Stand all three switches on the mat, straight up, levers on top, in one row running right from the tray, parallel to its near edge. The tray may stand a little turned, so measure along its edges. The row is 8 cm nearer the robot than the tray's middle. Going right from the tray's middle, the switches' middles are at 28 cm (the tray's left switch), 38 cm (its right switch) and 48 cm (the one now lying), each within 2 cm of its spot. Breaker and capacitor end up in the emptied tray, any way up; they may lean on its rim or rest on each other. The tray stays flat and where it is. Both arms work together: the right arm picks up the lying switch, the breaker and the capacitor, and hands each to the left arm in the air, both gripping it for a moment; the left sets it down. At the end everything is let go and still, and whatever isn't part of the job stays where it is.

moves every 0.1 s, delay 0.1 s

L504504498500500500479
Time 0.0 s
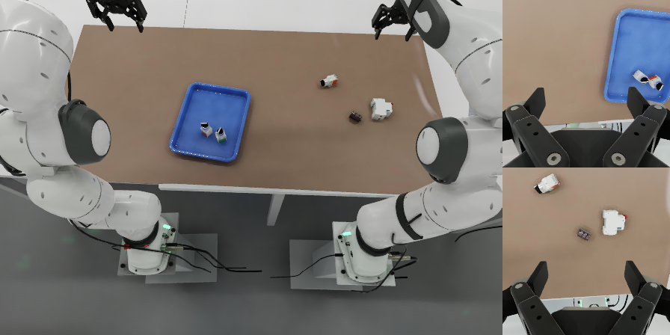C567 R603672428503600499600497491088e604622311 L403666426502600495600497492088e401624314

L508508495500501500479
L515516491500503500480
L521522487501504500495
L525525483502508500500
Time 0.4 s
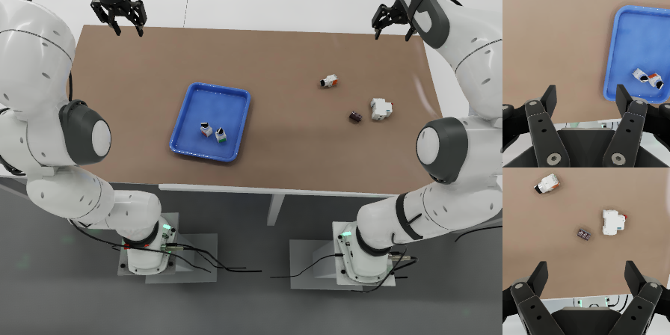C567 R603672428503600499600497491088e604622311 L404668425502600494600497491067e401624314

L527526479503510499500
L527525476503513499500
L526525475504515499500
L526525475504515499500
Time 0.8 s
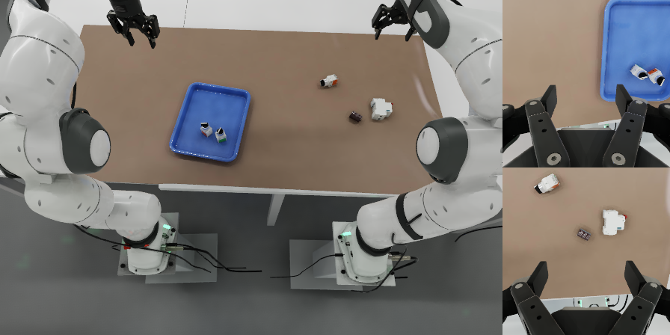C567 R603672428503600499600497491088e604622311 L413676422501600493598497481066e402623309

L526525476504516498500
L526526476504516498500
L526526477504516498500
L526526477504515498500
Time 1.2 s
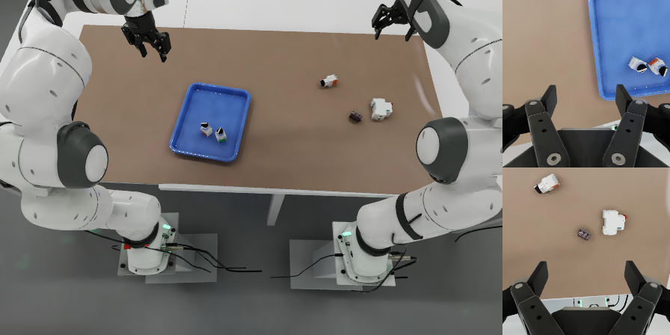C567 R603672428503600499600497491088e604622311 L419683417500600494595498468066e402623303

L527525477503515498500
L527525477503515497500
L527524477503516497500
L528524478504516497500
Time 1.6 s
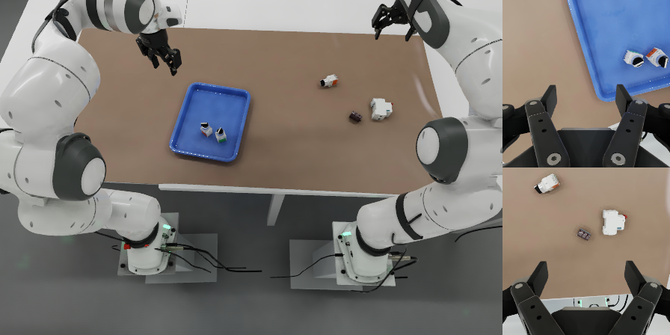C567 R603672428503600499600497491088e604622311 L427693411499600494588498453066e403623298

L528524477504516497500
L528524477504515496500
L528524477503515496500
L527524477503515496500
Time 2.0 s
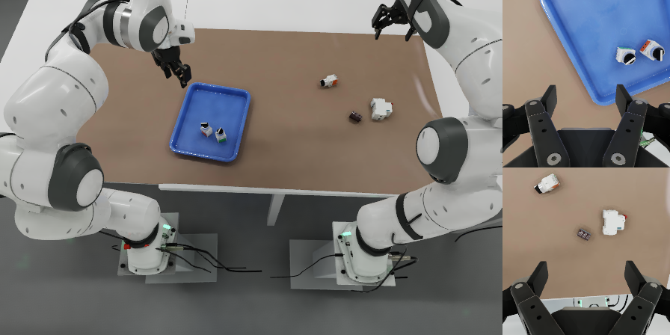C567 R603672428503600499600497491088e604622311 L434700407498600495581499441066e403623295

L527524478503515497500
L527524478503516497500
L528523478503516497500
L528523478503516496500
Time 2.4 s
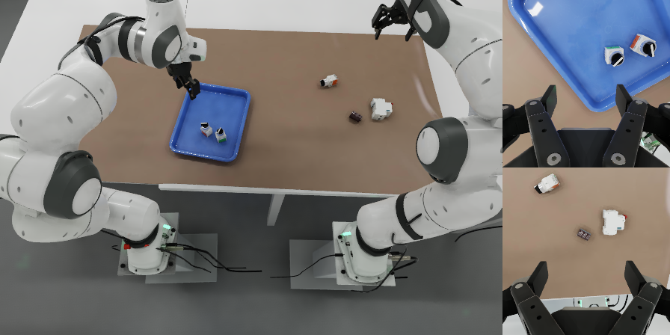C567 R603672428503600499600497491088e604622311 L442709402498600496570499429066e402623293

L527522478503515496500
L527522478503515496500
L526522478503515497500
L527522478503515497500
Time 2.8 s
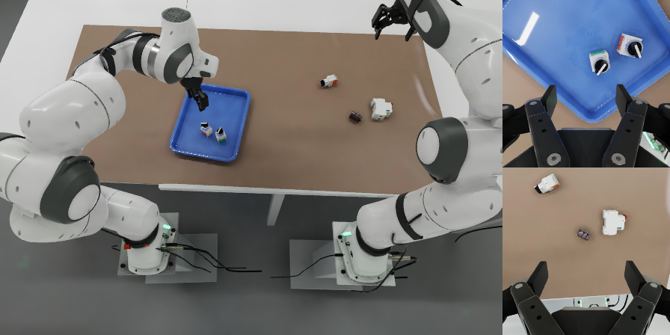C567 R603672428503600499600497491088e604622311 L449716397498600497560499420066e403623293

L527523478503515497500
L527523479503515497500
L525522480502514497500
L520516485502511496500
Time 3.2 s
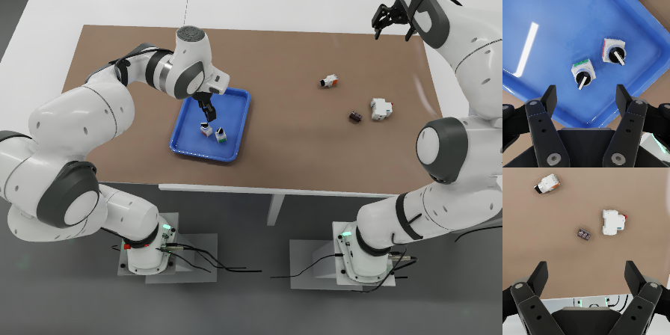C567 R603672428503600499600497491088e604622311 L457724391497600499546500411066e403623292

L518513488501508496500
L516511490501506496500
L515511491501505497500
L515511492501504497500
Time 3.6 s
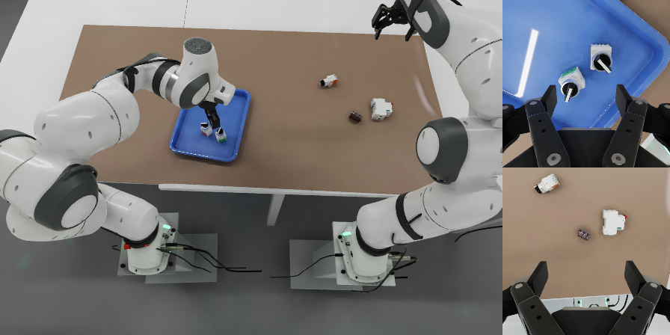C567 R603672428503600499600497491088e604622311 L461728388497600499539501408066e403623292

L514510493500503497500
L513509494500502497500
L513509495500502497500
L514509496500501497500
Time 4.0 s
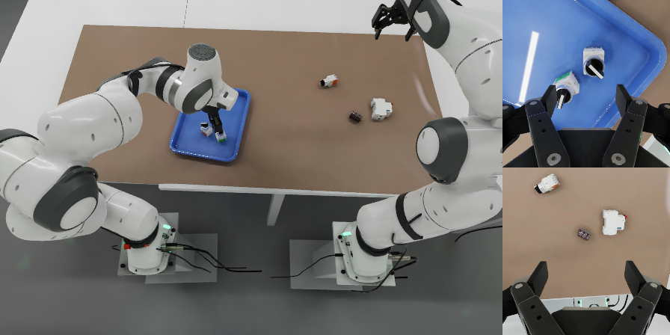C567 R603672428503600499600497491088e604622311 L463731386497600500536501407066e403623292

L514509495500501497500
L512507496500500496500
L511505497500500496500
L509504498500500497500
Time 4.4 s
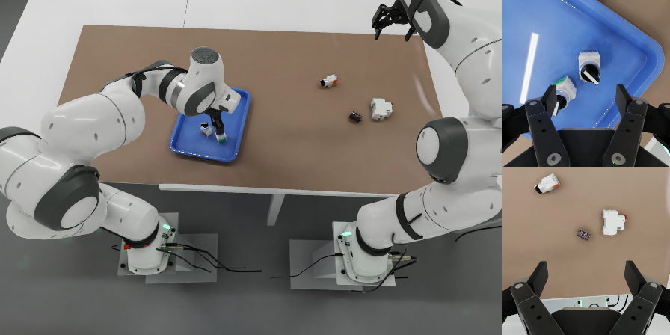C567 R603672428503600499600497491088e604622311 L465733385497600500535501406066e404623292

L508503498500500497500
L508502498500500497500
L507502498500499497500
L506502499
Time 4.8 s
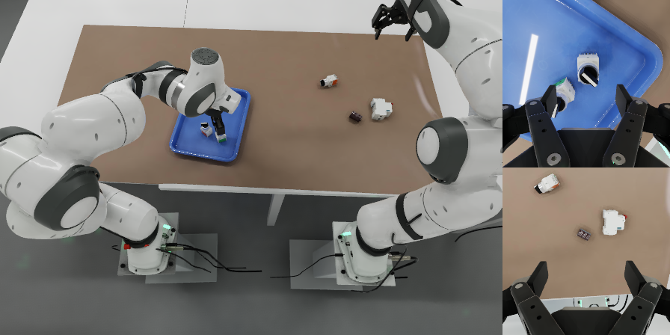C567 R603672428503600499600497491088e604622311 L466733385498600500535501406066e404623292

L503502499
hold
hold
hold
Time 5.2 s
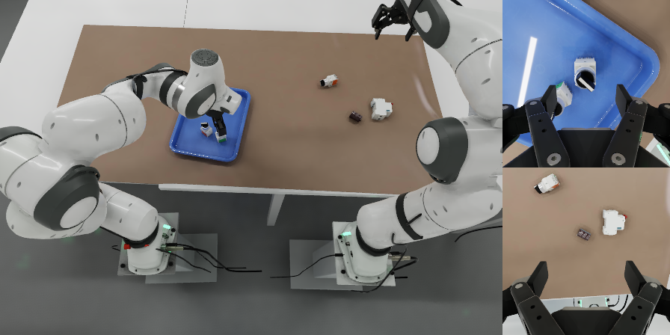C567 R603672428503600499600497491088e604622311 L467733384500600500535500406066e404623293

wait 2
L500505501
L500511500
L500522500500499500500
L500530500
L500534500
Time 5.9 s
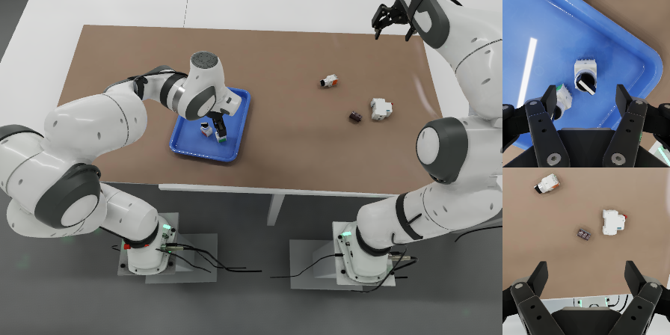C567 R603672428503600499600497491088e604622311 L467737385501600501536500407066e404623294

L500534500
L501529500
L501524500
L501518500
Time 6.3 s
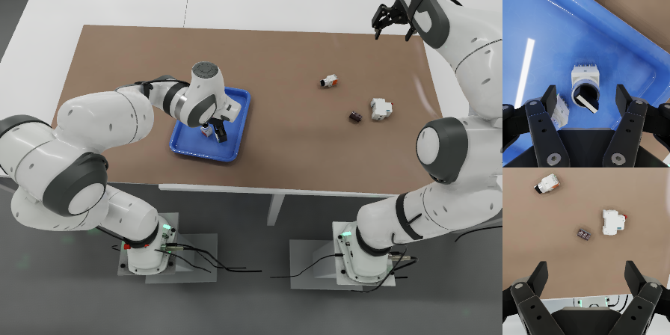C567 R603672428503600499600497491088e604622311 L467745384501600500536499407066e406623299

L501513500
L500509500
L500507500
L500506500
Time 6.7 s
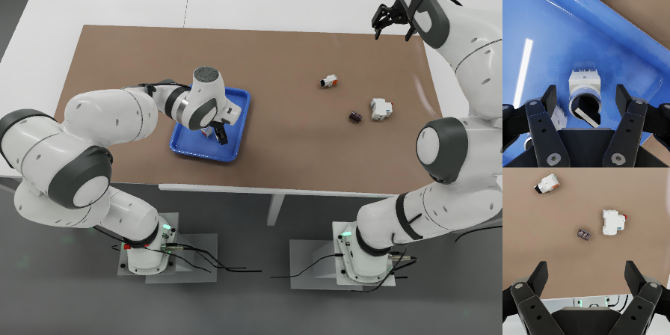C567 R603672428503600499600497491088e604622311 L467751384502600499536498407066e408623302

L500505500
L500504501
L500502501
hold
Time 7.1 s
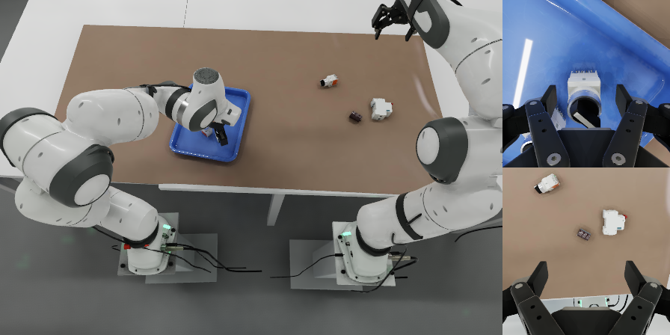C567 R603672428503600499600497491088e604622311 L467752384502600499536498407066e408623303

hold
L499500501501499502460
L499499501501499502460
L498499502501500502460
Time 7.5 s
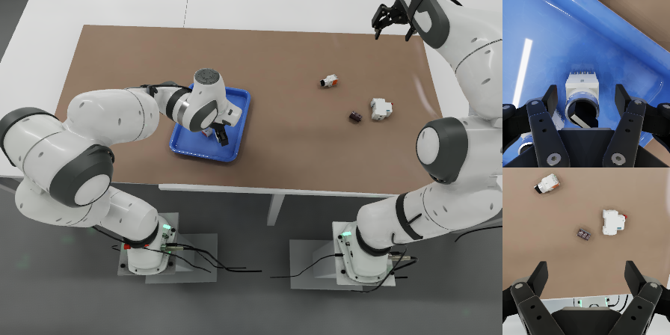C567 R603672428503600499600497491088e604622311 L467752384502600499537498407065e408623303

L497498503501500502460
L497498503500500501466
L498497502500500501468
L498497502500500500468
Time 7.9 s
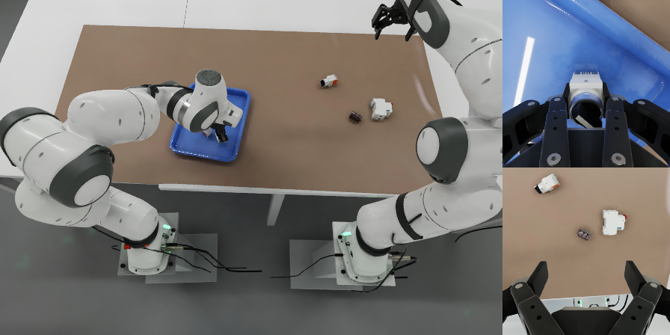C567 R603672428503600499600497491088e604622311 L467752384500600500537500407033e408623303

L498496502500500500468
L498489502
L498482502
L498467502
L497454501
L495451499
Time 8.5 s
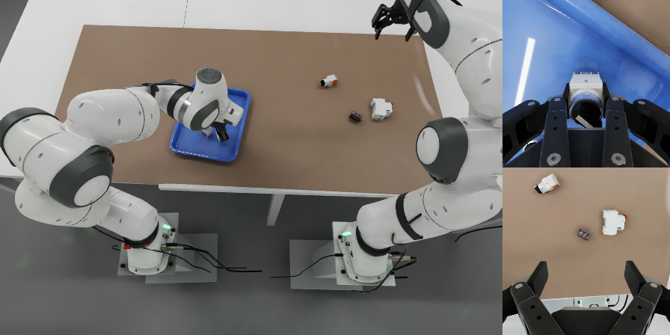C567 R603672428503600499600497491088e604622311 L468750385500600500537500407033e408623302

L494452498
L493465496
L493477495
L493486494
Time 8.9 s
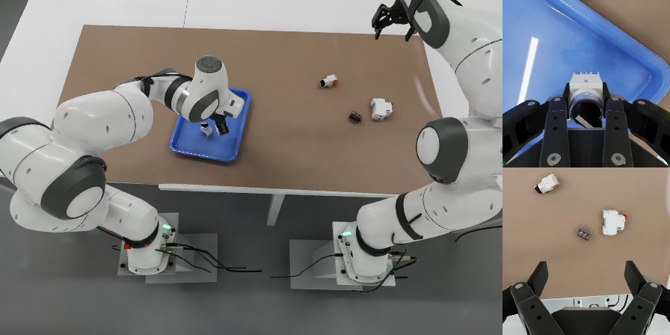C567 R603672428503600499600497491088e604622311 L468740386500600502537502407033e406623297

L494490494
L496492495
L498493496
L500495497
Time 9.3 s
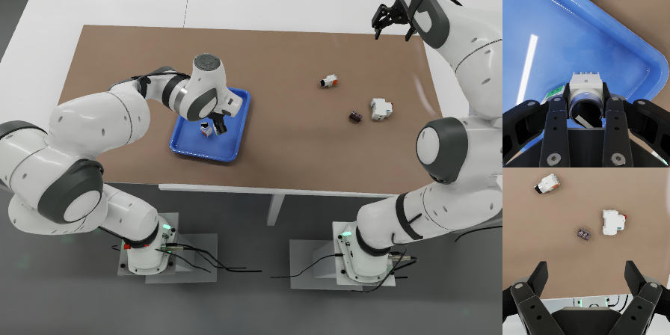C567 R603672428503600499600497491088e604622311 L467738385499600501538501407033e405623295

L501498498
hold
hold
L500502500
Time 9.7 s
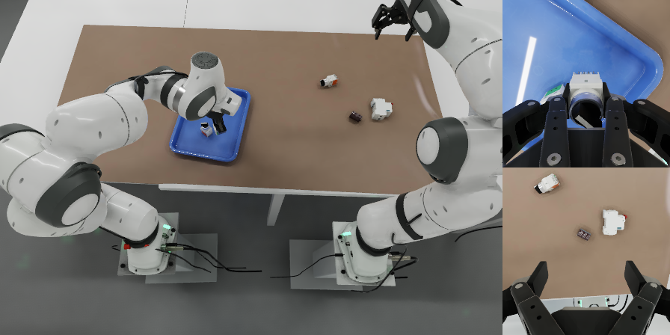C567 R603672428503600499600497491088e604622311 L467736384500600500537500407033e404623294

L500502500
L499502500
L499502500
L500502500
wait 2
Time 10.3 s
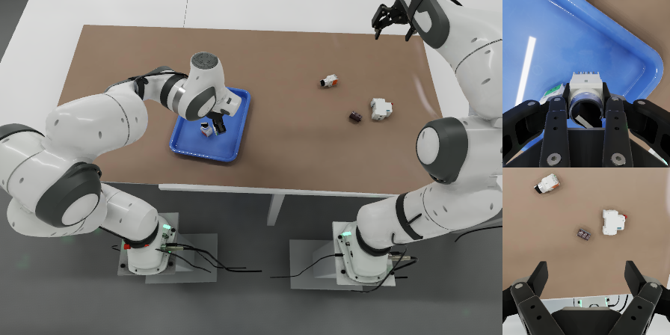C567 R603672428503600499600497491088e604622311 L467736384500600500537500407033e404623294

hold
L507501500
L513501498
L527502496
L540502493
L551503493
L558504493
L561506494
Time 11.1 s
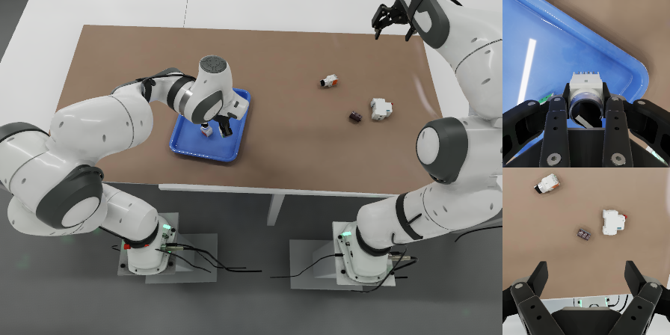C567 R603672428503600499600497491088e604622311 L474736381500600501535501406033e406623295

L562507495
L561507496
L560507497
L559507498
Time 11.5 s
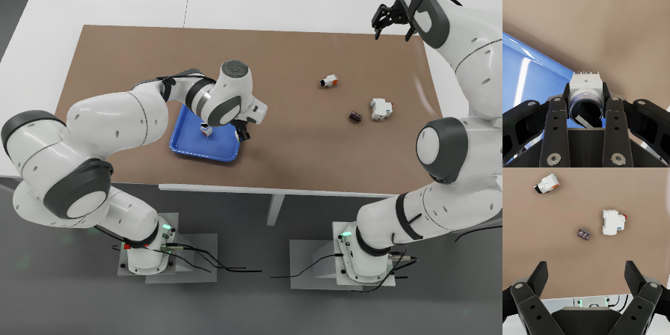C567 R603672428503600499600497491088e604622311 L489736377501600499536499407033e410623300

L559507498
L559507498
L559507498
L550507499
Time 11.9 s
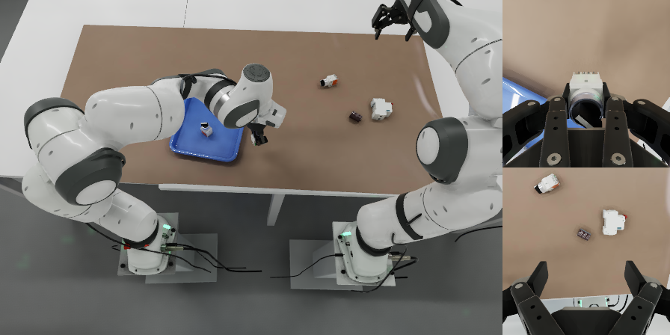C567 R603672428503600499600497491088e604622311 L502737374502600499536498407033e414624307

L549507499
L550507498501499503490
L544506499501499503490
L547506497501498503490
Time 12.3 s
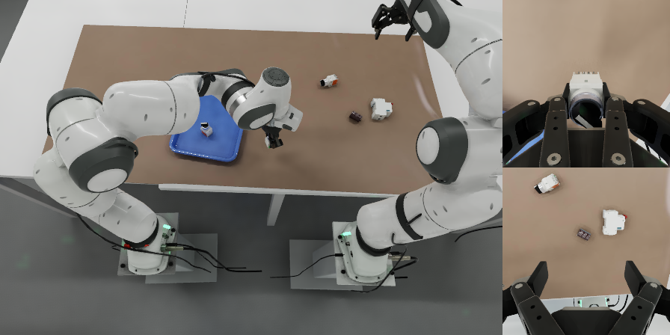C567 R603672428503600499600497491088e604622311 L514738372502600499536498407033e419626314

L550507497501498503490
L553507496501498503490
L557508495501498502490
L557513495
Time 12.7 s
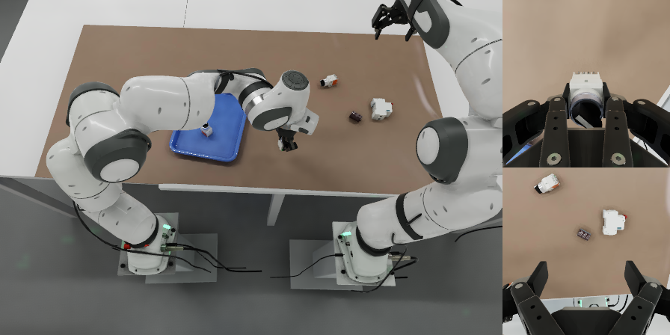C567 R603672428503600499600497491088e604622311 L526738369502600499535498407033e425629320

L556517496501498502490
L547525498501498503490
L539531500502498503490
L527533503502498503490
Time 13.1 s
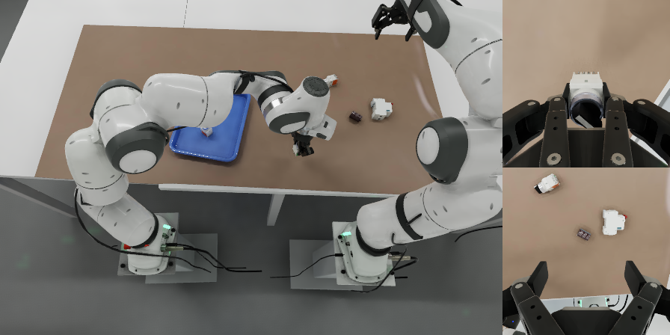C567 R603672428503600499600497491088e604622311 L541741366502600498535497406033e433635327

L518532505502498502490
L513526506503498501490
L511521507504498501490
L511516506504498500490
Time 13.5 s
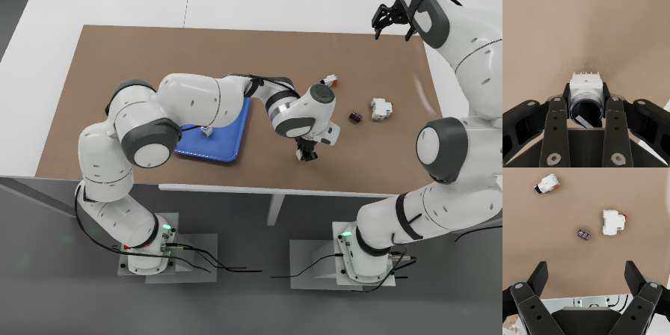C567 R603672428503600499600497491088e604622311 L544748365500600496535496406033e438639331

L511514505504498500490
L511512505504498500490
L510512505505498500490
L510511505505498500490
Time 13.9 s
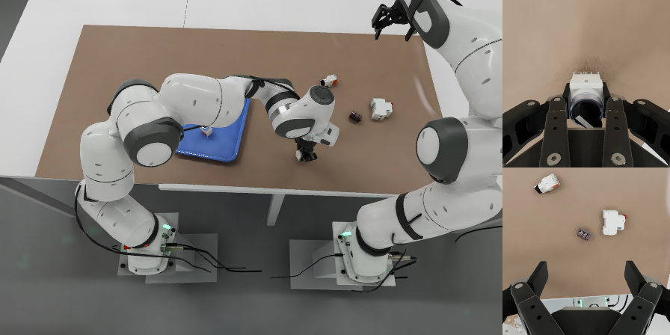C567 R603672428503600499600497491088e604622311 L544750365500600496535496406033e438640332

L511510505505498500490
L510510505504498500490
L510509505504498500490
L509508503503498500526
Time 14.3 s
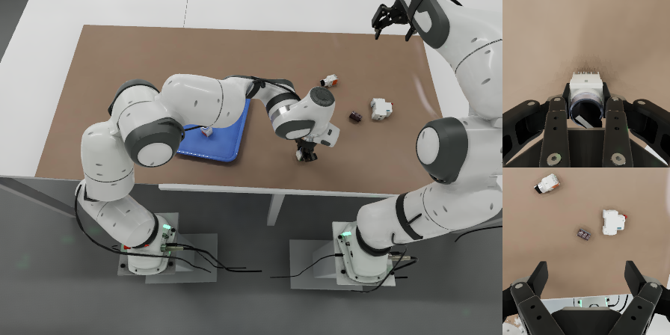C567 R603672428503600499600497491088e604622311 L544751366500600498535498406033e439640332

L507505502502498500526
L505502502501499500526
L502500502500500500518
L500493502500500500506
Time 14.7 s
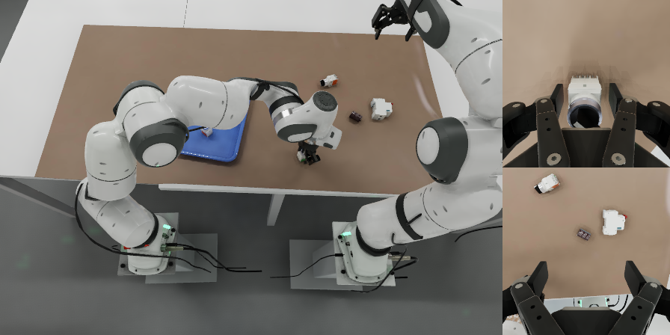C567 R603672428503600499600497491088e604622311 L546753366500600500537500407052e441641333

L498487501
L497473500
L494460498
L492462496
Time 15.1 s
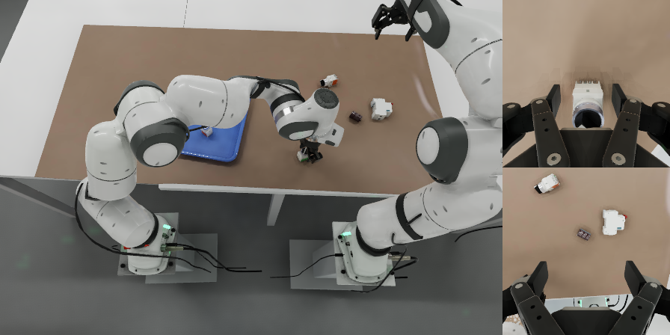C567 R603672428503600499600497491088e604622311 L549751368502600501537500407059e441641333

L483456495
L476454494498499501500
L473459493497499501500
L465464495497498500508
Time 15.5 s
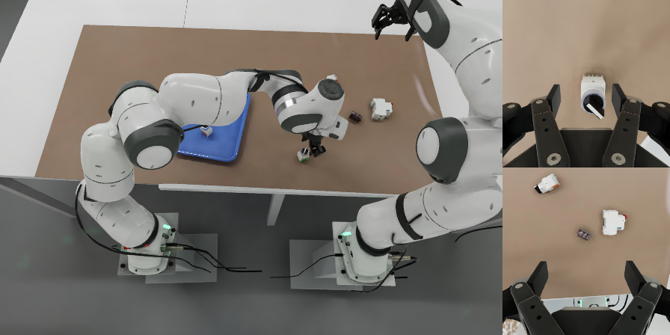C567 R603672428503600499600497491088e604622311 L548740370501600503539502408059e439639330

L457470495497497500508
R497509504500502500480 L447479496497496499507
R495519507500504500480 L438485497497496499500
R494522509500505500481 L442490496497497499500
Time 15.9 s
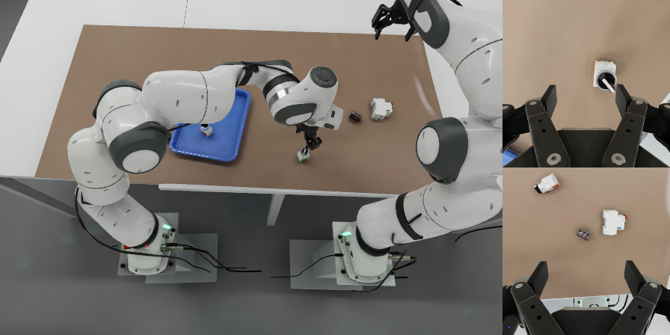C567 R603673428503600499599497490080e604622311 L541732372502600503544502410066e433634326

R491532513501510500500 L442494497498496498500
R489538516501514500500 L441497497499495497500
R490531513501512501500 L453499495499497497500
R489533513501514501500 L450500496499496497500
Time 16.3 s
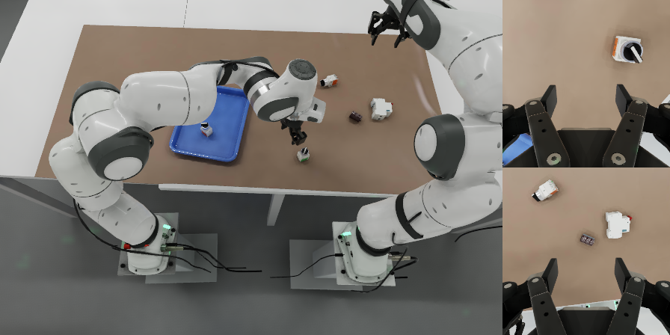C567 R601680430503600499598497483068e603622313 L530730375503600503548501412066e426630321

R488535514501517501500 L447499497499496497500
R489527511502514501500 L456499496499497497500
R487532513502516501500 L452499498500496497500
R485535514502518502500 L449499498500495496500
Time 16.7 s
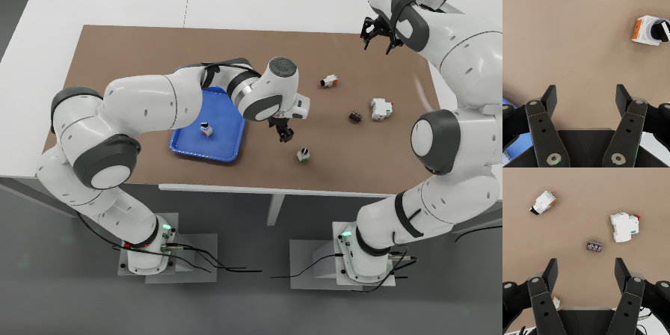C567 R599690435503600498594496467068e603623316 L519731378504600503553500415066e420626315

R487528511501515502500 L457500496499497497500
R486532512501516502500 L452500497499496497500
R486535515501518502500 L448499498500496496500
R487527512502515502500 L458500496500497496500
